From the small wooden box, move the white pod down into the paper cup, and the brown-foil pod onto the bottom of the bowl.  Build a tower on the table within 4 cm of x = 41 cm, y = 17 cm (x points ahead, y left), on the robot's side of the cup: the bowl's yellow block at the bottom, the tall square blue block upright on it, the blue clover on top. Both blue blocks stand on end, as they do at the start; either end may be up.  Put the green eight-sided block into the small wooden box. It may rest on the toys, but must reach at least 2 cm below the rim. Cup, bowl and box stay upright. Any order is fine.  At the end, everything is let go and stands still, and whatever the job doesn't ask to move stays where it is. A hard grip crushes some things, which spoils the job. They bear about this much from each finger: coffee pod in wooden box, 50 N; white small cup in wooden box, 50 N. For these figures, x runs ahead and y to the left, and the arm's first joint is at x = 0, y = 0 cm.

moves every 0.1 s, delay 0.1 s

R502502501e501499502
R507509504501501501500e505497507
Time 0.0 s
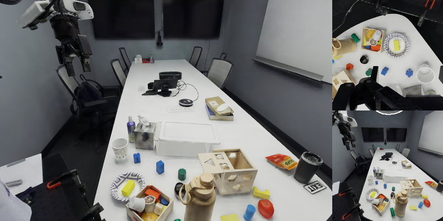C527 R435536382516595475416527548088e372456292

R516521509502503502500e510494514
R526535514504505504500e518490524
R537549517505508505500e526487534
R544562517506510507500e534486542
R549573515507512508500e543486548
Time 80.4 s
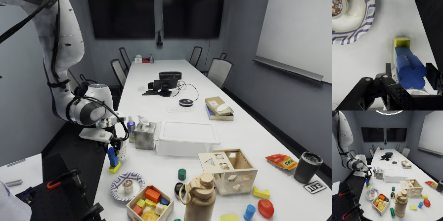C527 R438638405500600500404500527054e419473362

R499496501
R499496500
R498496500
R498496500
R498496500
R498496500
R499488499
R499481498
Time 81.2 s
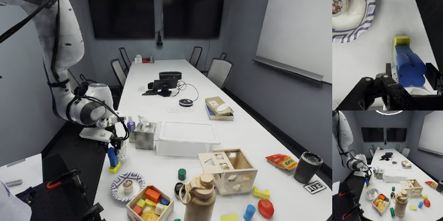C527 R438637406500600500404500527054e419473361

R498472497
R498465494
R509466490498501501500
R520469487498503501500
R533482483498505501500
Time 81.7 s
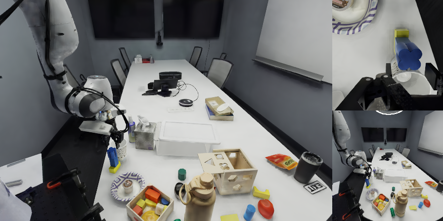C527 R440629408501600502404500528054e417468356

R541493481498506501500
R545504480497506502500
R545510483497506502500
R546514487498506502500
R546519491498506502500
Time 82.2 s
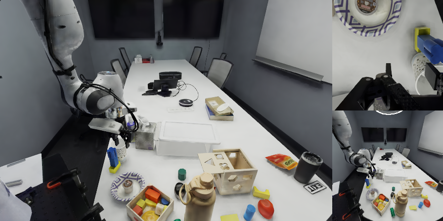C527 R454625402502600502406501535054e421466350

R545523491498506503500
R545525492498506503500
R546526492498506503500
R546526493498506503500
R546525493498506503500
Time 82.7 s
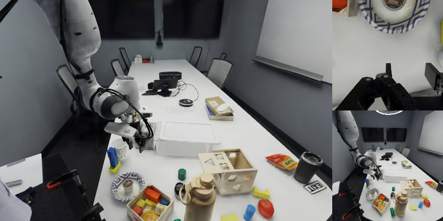C527 R471629399502600501410501543054e429470351

R546525493498506503500
R546525493498506503500
R546525493498506503500
R546525493499506503504
R547525493499506503500
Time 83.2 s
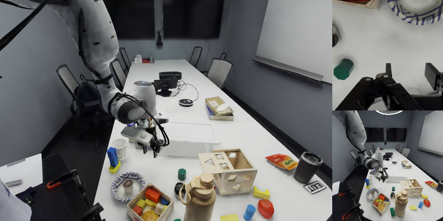C527 R488633397502600501414502551054e438476352

R547525493499506503500
R547525493499506503500
R546526493499506503500
R546526493499506503500
R533523496499504503500
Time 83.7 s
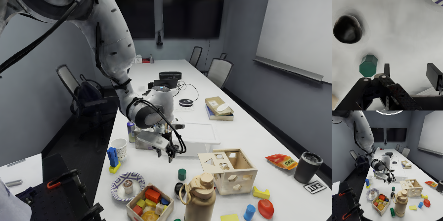C527 R503637394503600500418502557058e445482352

R530522496500504503500
R526522497500504503500
R526521497500504504500
R520519497500503504500
R517519497500502503500
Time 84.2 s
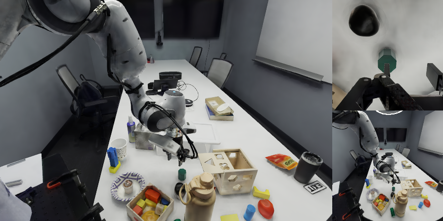C527 R515641393502600500422502562058e451489352

R513520497500501503500
R511520497499501503500
R510520497499500503500
R510519497500500503500
R509518497500500503500
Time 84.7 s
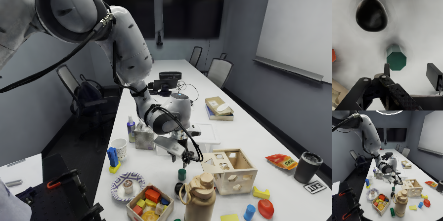C527 R520644392503600500423502564058e454493352

R509518496500501504500
R508517496500501504500
R506516497500500504500
R503514498500500503500
R501513499500500503500
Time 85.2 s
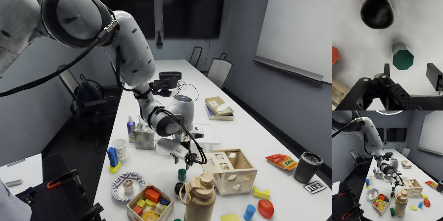C527 R523646392502600500424502564058e455496352

R500512499500500503500
R499511499500500503500
R499511498500500503500
R499510498
R500508499
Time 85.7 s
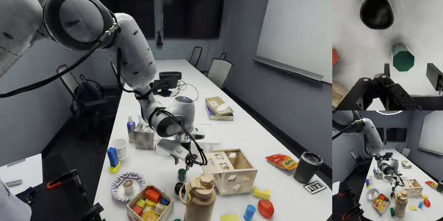C527 R523648392501600500424501564058e456497352

R501504499
hold
hold
R499498501
R498498501
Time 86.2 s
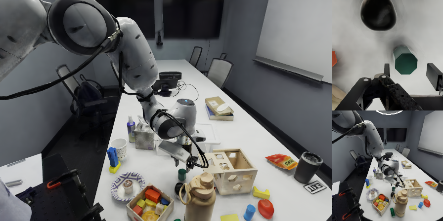C527 R523650391500600499423500564058e457499352

R498498501
R498498500
R499498500
R499498499
R499498499
R499498499
R499505500
R500511500
R500514500
R500517500
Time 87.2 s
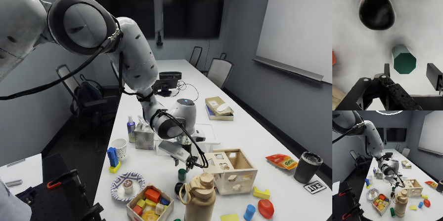C527 R523650391500600500423500564058e457499352

R502518500
R504518502
R505516503
R506516503
R506516503
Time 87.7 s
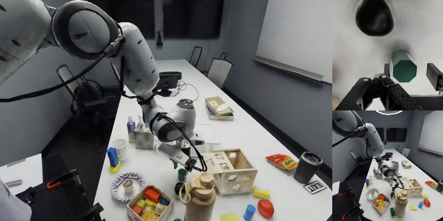C527 R522654391498600499423499564058e458501353

R507516503
R507513503
R507511504
R507509504
R506507504
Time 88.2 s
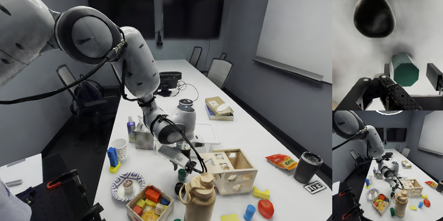C527 R522656390498600499424499564058e459504353

R506507503
R506507503
R506507503
R504506502
R503503501
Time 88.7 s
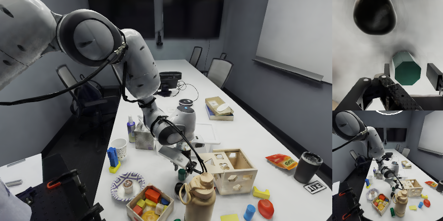C527 R523658391499600499424500564058e459505353

hold
hold
hold
hold
R499499499
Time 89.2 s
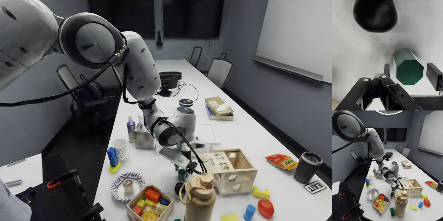C527 R524658392500600500424500564058e459506353

R498499499
R498499499
R498499499
R498499499
R498499499
R498499499500499500460
R498499499500499500460
R498499499500499500460
R498499499500500500460
R498499499500500500462
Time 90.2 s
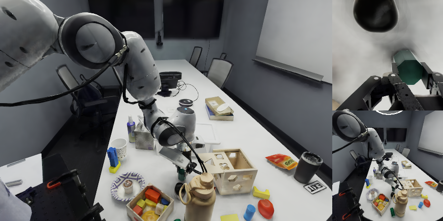C527 R524658392500600500423500564037e459506353

R499499499500500500463
R498499499500500500463
R499499499
R499499499
hold
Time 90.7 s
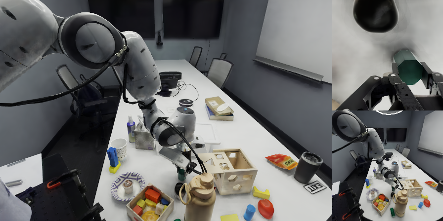C527 R524658392500600500423500564037e459506353

hold
R497489498
R496480496
R489470492
R483462489
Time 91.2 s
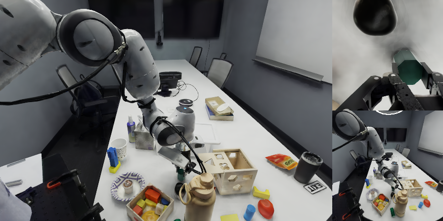C527 R523658391500600500423500564037e459505353

R475462485
R468463482
R464468479
R461472478
R461475476
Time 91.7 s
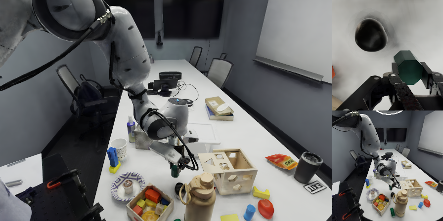C527 R513646385500600500423500564037e453491349

R462476474
R465478471
R468479469
R473481466
R477482463
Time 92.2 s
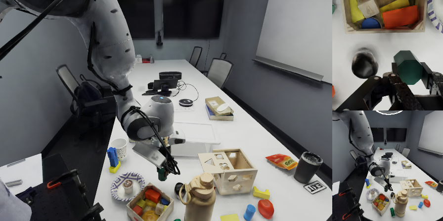C527 R499640375499600499423500564037e448480345

R482484460
R485486459
R488489458
R490491459
R495493472
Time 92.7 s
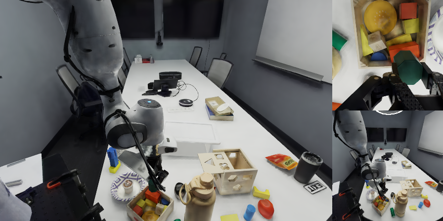C527 R491637359499600499423500564037e445474338

R497494475
R499495479
R500497479
R502497484
R504499487
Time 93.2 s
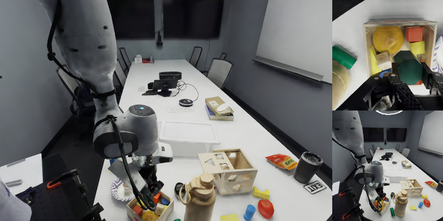C527 R487637349499600499423500564037e445471332

R505501490
R506502492
R506503492
R506504493
R507505493
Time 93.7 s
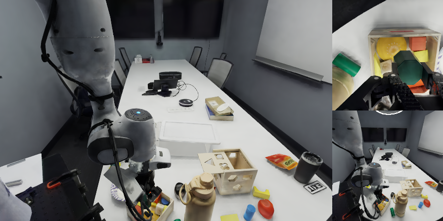C527 R486637344499600500423500564037e446471330

R507506493
R508507494
R508506497
R509506499
R509506501
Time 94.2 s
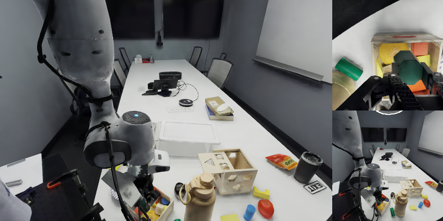C527 R485638342499600500423500564037e447471328

R509506501
R509506501
R509505501
R508505501
R507503502
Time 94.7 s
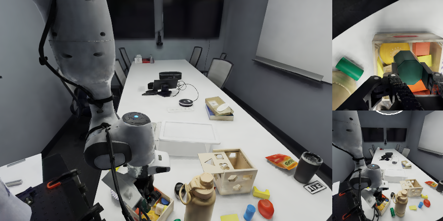C527 R486638342500600500423500564037e448472328

R504502502
R502501501
hold
hold
hold
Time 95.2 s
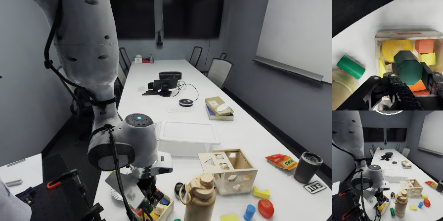C527 R488639342500600500423500564037e449473329

R499498500
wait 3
R499498500
hold
R499507500
R499516501
R499523501
R501527501
R502528501
R503524501
R504521502
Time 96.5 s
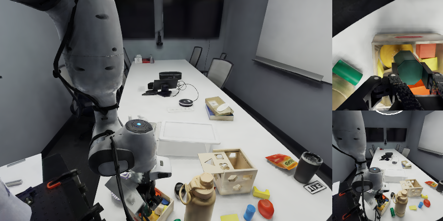C527 R487645342500600500423500564037e453478330

R504518502
R504516502
R503513501
R503513501
R503513501
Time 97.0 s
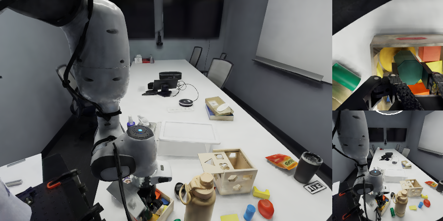C527 R487649342499600500423500564037e456482331

R503512501
R503510501
R503508501
R503506500
R502505500
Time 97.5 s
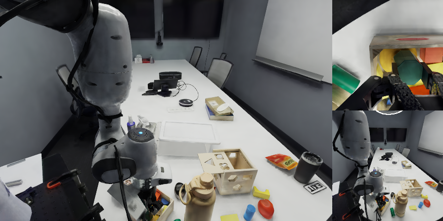C527 R487651342499600500423500564037e457484331

R502505500
R501504500
R501502500
hold
hold
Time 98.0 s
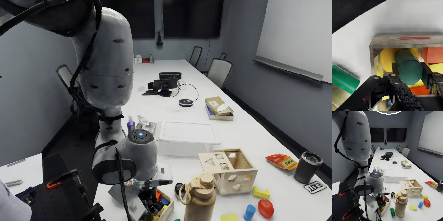C527 R488652342500600500423500564037e458485332

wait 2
R500501499500500501514
R500501499500500501512
R499500499500500501512
R499500499500500501506
hold
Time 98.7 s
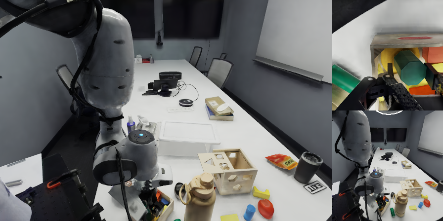C527 R488653342500600500423500564049e459485332

hold
hold
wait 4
R499491500
R499484500
R499472501499499500506
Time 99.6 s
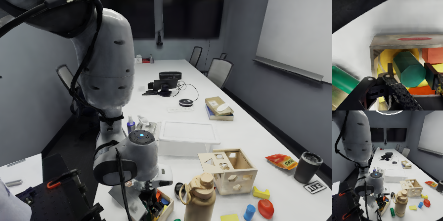C527 R488653342499600500423499564049e458485331

R498461501500500500506
R494453501500500500522
R489448501499500500517
R485447502499500500530
R483447503499500499520
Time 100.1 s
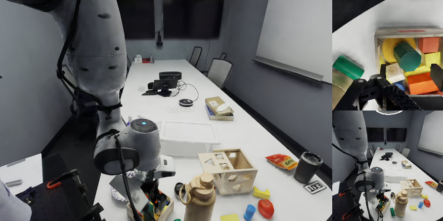C527 R489644343499600500423499564067e453478329

R480448504499500499513
R479449505
R482462502
R486474500
R489485498
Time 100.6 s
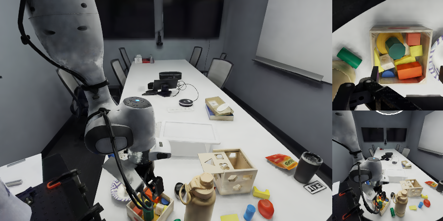C527 R486628346499600500423499563088e439465327

R491492497
R492495497
R494496498
R495495499
R497495500
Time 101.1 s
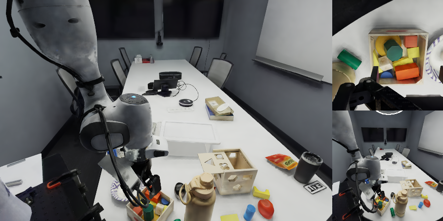C527 R484626345499600499423500564088e435463326

R499496500
R500498500
hold
hold
hold
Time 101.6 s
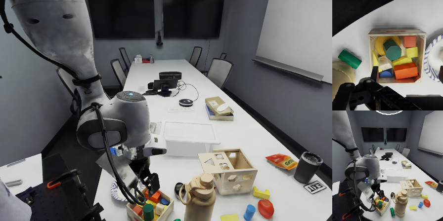C527 R483625345500600499423500564088e433462326

hold
hold
hold
hold
hold
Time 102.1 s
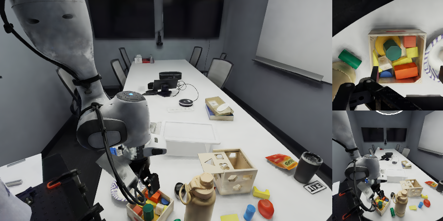C527 R483625345500600499423500564088e433462326

hold
hold
hold
hold
hold
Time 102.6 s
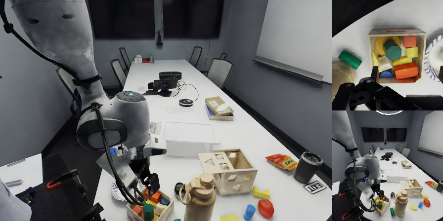C527 R483625345500600499423500564088e433462326

done
